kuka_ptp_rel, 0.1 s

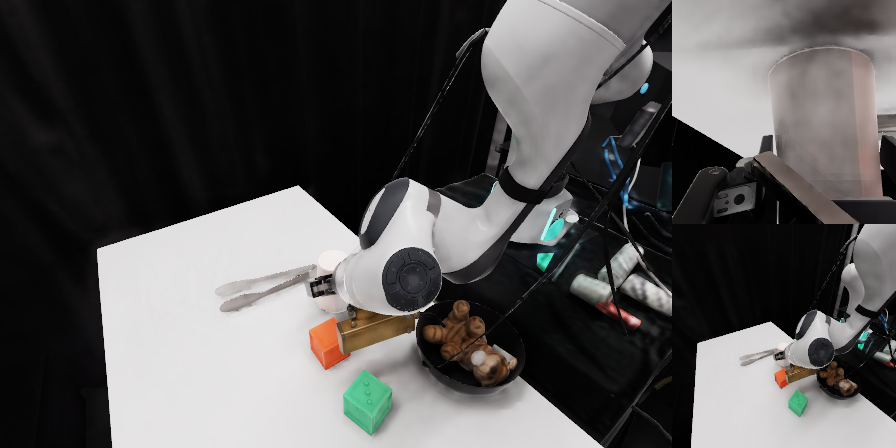R joints 51 39 -40 -132 -31 139 142, 441 -81 61, -12 -74 -66, 99 -17 1, 74. Camera 690 363 556, -41 -71 -57, -86 51 -3

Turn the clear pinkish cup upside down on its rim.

PTP_REL {A1 -0.05, A2 0.01, A3 0.05, A4 0.08, A5 -0.03, A6 -0.08, A7 -0.06}
GRIP(83.4)
